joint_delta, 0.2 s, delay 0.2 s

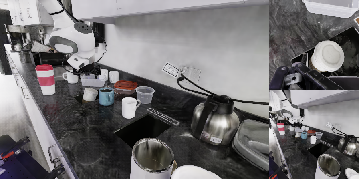R joints 12 3 -1 -137 67 158 86, 563 134 119, 40 44 -81, 72 -70 -2, 88. Camera 36 -500 364, 81 46 -36, 51 -86 6

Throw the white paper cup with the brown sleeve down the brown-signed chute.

R481390483463217440753501
